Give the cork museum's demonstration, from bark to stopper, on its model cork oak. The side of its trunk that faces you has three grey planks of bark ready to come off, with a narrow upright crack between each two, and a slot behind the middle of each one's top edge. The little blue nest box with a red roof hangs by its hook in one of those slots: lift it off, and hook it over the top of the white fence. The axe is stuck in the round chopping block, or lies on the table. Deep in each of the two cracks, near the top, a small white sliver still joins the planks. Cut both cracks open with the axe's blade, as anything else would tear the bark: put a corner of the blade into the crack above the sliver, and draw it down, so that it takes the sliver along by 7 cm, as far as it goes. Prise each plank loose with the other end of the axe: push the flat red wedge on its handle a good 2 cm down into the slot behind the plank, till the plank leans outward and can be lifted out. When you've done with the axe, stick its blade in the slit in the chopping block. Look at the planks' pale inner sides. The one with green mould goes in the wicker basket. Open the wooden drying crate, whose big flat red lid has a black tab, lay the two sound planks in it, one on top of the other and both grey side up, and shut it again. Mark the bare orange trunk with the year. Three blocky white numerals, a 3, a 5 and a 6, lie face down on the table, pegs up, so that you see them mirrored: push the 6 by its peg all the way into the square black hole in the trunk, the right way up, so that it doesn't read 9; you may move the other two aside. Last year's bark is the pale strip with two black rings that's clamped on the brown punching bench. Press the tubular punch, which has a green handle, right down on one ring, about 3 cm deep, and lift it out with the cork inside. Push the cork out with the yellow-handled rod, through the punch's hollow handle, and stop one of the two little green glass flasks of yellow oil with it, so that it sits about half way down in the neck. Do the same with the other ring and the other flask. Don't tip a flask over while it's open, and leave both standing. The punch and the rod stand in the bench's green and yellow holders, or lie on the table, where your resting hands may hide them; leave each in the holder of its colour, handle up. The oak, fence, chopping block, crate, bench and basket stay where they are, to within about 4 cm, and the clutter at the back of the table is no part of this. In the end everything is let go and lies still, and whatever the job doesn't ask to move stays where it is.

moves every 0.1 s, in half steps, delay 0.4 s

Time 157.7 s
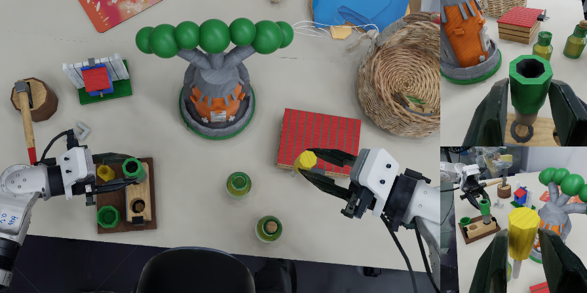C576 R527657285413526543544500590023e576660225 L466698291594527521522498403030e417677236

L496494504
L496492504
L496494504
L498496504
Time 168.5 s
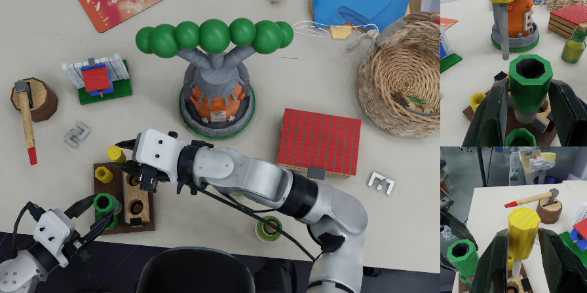C576 R457682293406528520522502598023e542678267 L454698277563529572575499434030e425673199

L500504494
R496496496 L500504496
R496494494 L500504496
R496494494 L500504496
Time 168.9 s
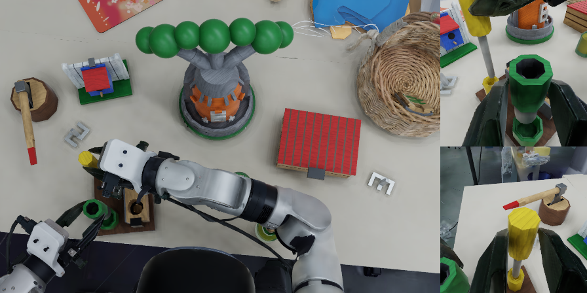C576 R447690293408529527529502596023e531682267 L450700275556530577580501441030e428673196

R496494494
R496496496
R498496496
R498496498
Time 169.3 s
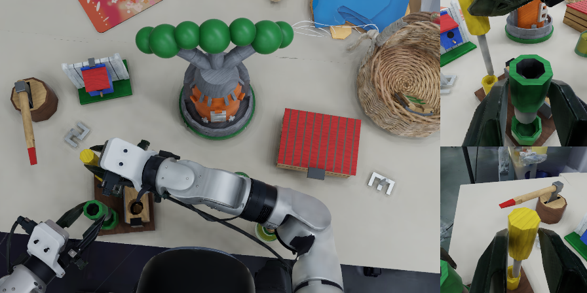C576 R447690294409530528530501596023e531682267 L450700275557530577581500441030e429673195

hold
hold
hold
hold
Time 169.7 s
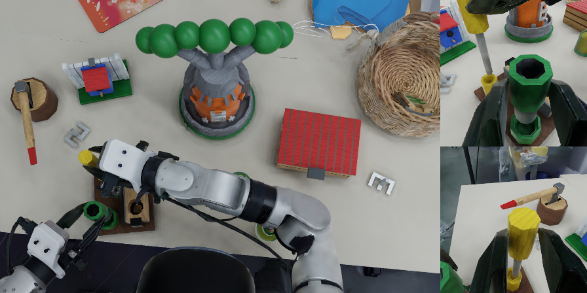C576 R446690293408529528529500596023e531682267 L450700275556530577581500441030e429672195

R496508498 L498508498
R492514497 L498516494498502502490
R494512496 L498514494
R498510500 L502506498
R502512502 L502508500
R502520502 L502516502
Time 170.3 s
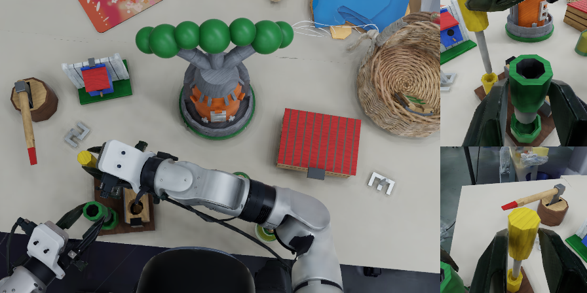C576 R446690293408529527529500596023e531682267 L450701274556531577581500441030e429673195

R500528498 L502530500
R500532498 L502536500
R500528498 L502538500
R500520500 L502524500
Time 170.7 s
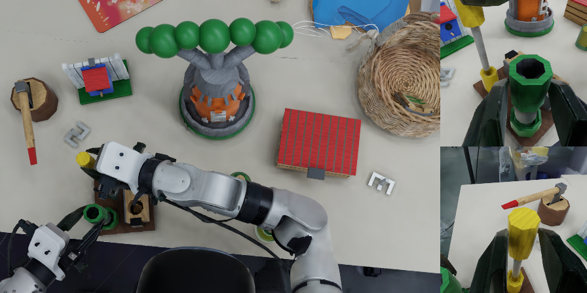C576 R445691293408529528529500596023e530682266 L450703274556532576581500441030e429673195

R500518498 L502510500
R500520500
R500522498
R500522498
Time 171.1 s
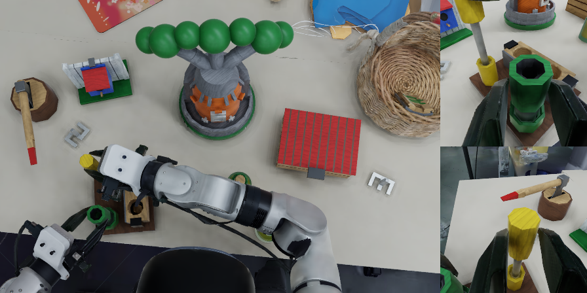C576 R445696293409529528529500596023e530685265 L450709274556532576581500441030e430677196

R500520498
R500520498
R502518500
R500512498
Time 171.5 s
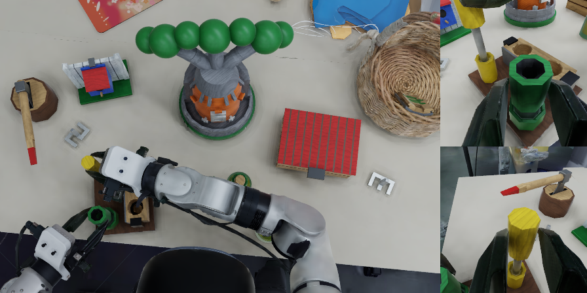C576 R445699293408529528529500596023e530686264 L450710274556532576581500441030e430678196

R500506498
R500504498
R500504498
R500504498
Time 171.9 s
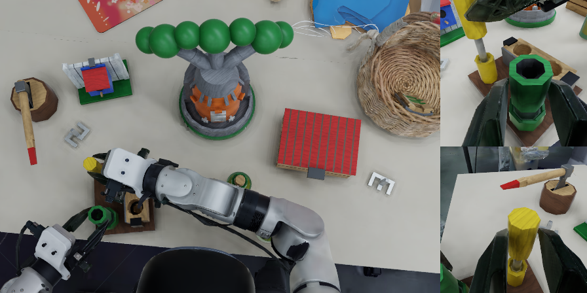C576 R445701293408529528529500596023e530687263 L450710274556532576580500441030e430678196

hold
hold
hold
hold
hold
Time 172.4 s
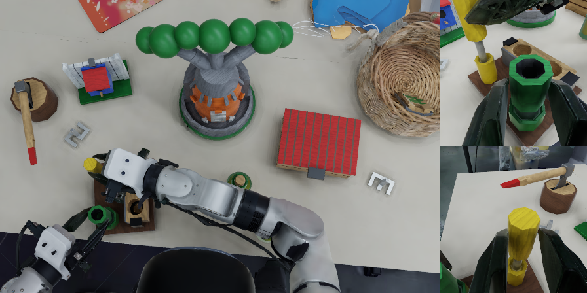C576 R445702293408529528529500596023e530687263 L450710274556532576580500440030e430678196

R500500500500500498520 L500500500500500500521
R500500500500500498520 L500500500500500500521
R500500498500500498514 L500500500500500500515
hold
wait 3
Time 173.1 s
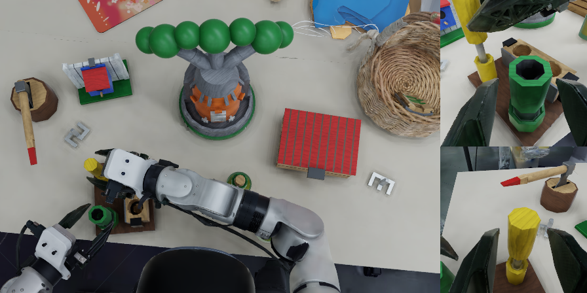C576 R445702293409530528529500596040e530687263 L450709274557532576580500440048e430678196

R516490497 L491492487
R529480492 L480482475
R539472487 L471472468
R541472485 L472466470
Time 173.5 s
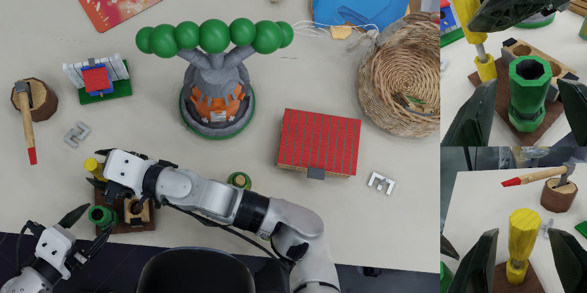C576 R445702293409530528529500596041e530687263 L450709274557532576580500440049e430678196

R541464485 L472454472
R539454485 L472440474
R537452487 L483452485
R533456489 L490472497
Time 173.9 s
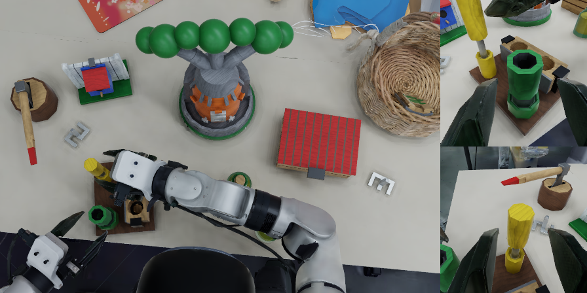C576 R450699292409530528529498596041e535686263 L447707269557533575579500439049e431674194

R528464494 L494490500
R520468494 L494496498
R516472499 L494498498
R514476501 L494498500
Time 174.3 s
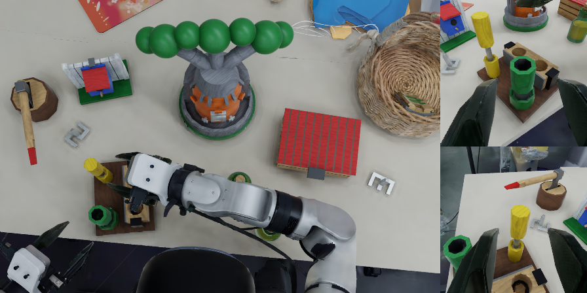C576 R457692289409530527529499596041e541684263 L444700265557532575580500439049e432667191

R512482503 L494500500
R512484501 L496500498
R512484501
R512482503
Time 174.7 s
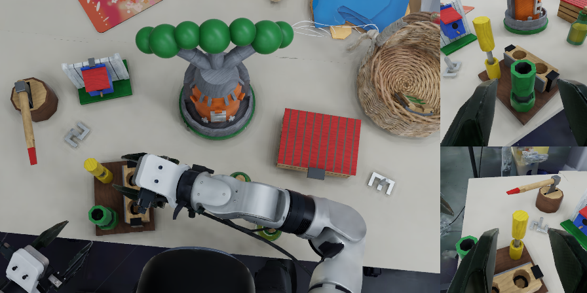C576 R460687287408530527528499596041e544682264 L444699265557531576580501439049e432667191

R510486505
R506492506
R504496506
R504498506
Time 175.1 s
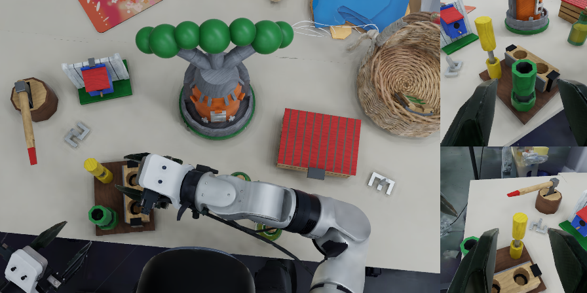C576 R461685287408530527528499596041e545681264 L444699265557531576580500440049e432667190

R504498506
R504498506
R502500506
R502500504
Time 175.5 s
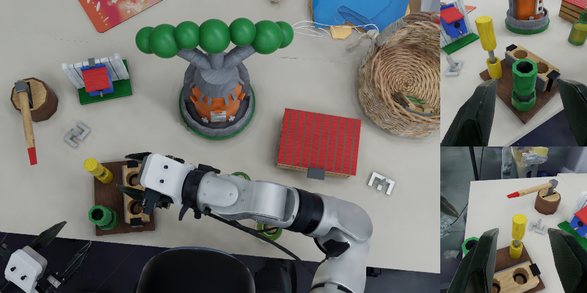C576 R462683287408530527528499596041e546680264 L443699265557531576580500440049e432667190

R502502504
hold
hold
hold
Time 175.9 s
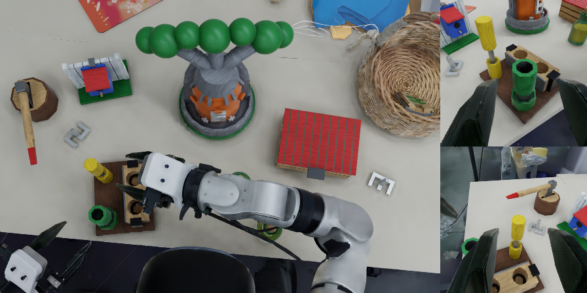C576 R462683287408529527528500596041e546680264 L443699265557531576580500440049e432667190

hold
hold
hold
hold
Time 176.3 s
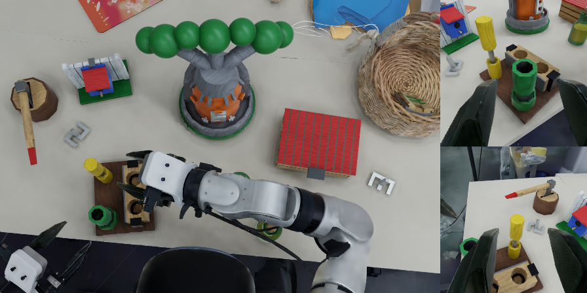C576 R462683287409530528529500596041e546680264 L443699265557531576580500440049e432667190

hold
hold
hold
hold
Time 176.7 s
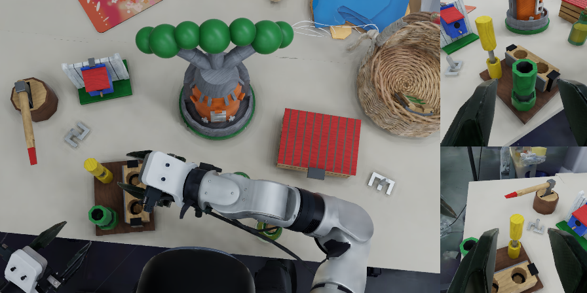C576 R462683287409530528529500596041e546680264 L443699265557531576580500440049e432667190

hold
hold
hold
hold
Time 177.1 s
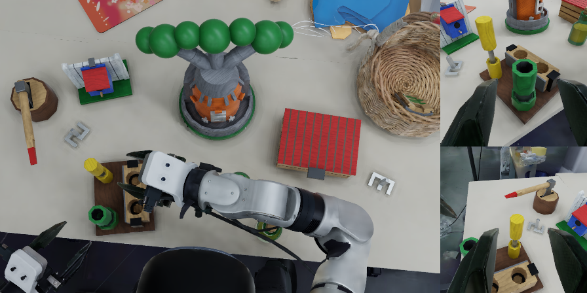C576 R462683287409530528529500596041e546680264 L443699265557531576580500440049e432667190

done
